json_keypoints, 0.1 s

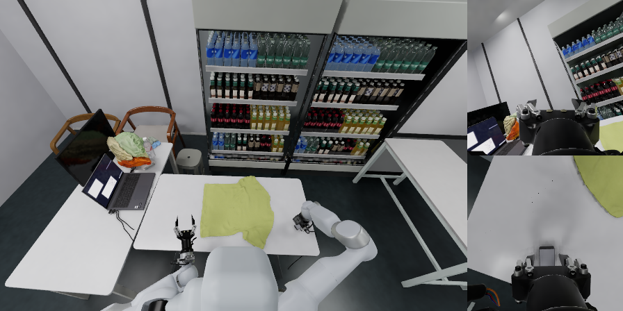R 475 -479 17, 14 -11 -98, 88 47 7, 55. L 433 239 246, 96 19 20, 25 -91 -33, 79. Camera -56 -5 1272, 68 -3 -73, -1 -100 3
{"right": {"points": [458.3, -465.6, 135.1, 442.3, -496.4, 14.2, 508.4, -461.4, 19.8]}, "left": {"points": [317.5, 216.5, 222.2, 445.1, 194.4, 229.4, 420.7, 284.0, 262.3]}}

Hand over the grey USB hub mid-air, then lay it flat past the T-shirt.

{"right": {"points": [458.7, -466.8, 136.7, 442.4, -498.0, 15.9, 509.0, -462.9, 21.5]}, "left": {"points": [317.3, 216.2, 222.4, 445.0, 193.9, 229.5, 420.4, 284.0, 262.6]}}
